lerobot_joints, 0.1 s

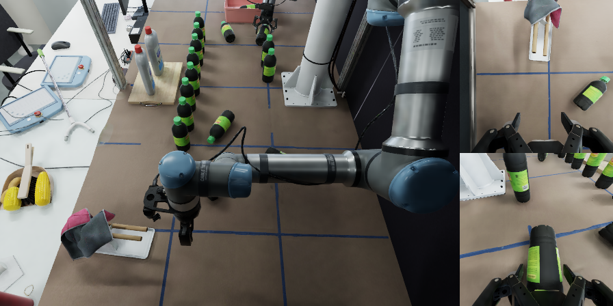R joints 12 -117 98 3 94 9, 208 -473 26, 13 49 -86, 97 -26 0, 88. L joints -91 -91 -88 -93 -135 1, 505 852 214, 2 2 -100, -2 -100 -2, 88. Camera 381 1143 993, 2 -58 -81, -100 -2 0
{"right_j1.pos": 12.4, "right_j2.pos": -116.6, "right_j3.pos": 97.9, "right_j4.pos": 2.8, "right_j5.pos": 94.0, "right_j6.pos": 9.1, "right_grip.pos": 100, "left_j1.pos": -91.3, "left_j2.pos": -90.8, "left_j3.pos": -88.2, "left_j4.pos": -92.5, "left_j5.pos": -135.1, "left_j6.pos": 0.7, "left_grip.pos": 100}

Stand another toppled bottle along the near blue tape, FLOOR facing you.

{"right_j1.pos": 12.4, "right_j2.pos": -116.7, "right_j3.pos": 98.0, "right_j4.pos": 2.8, "right_j5.pos": 94.0, "right_j6.pos": 9.1, "right_grip.pos": 53, "left_j1.pos": -91.3, "left_j2.pos": -90.8, "left_j3.pos": -88.2, "left_j4.pos": -92.5, "left_j5.pos": -135.1, "left_j6.pos": 0.7, "left_grip.pos": 100}
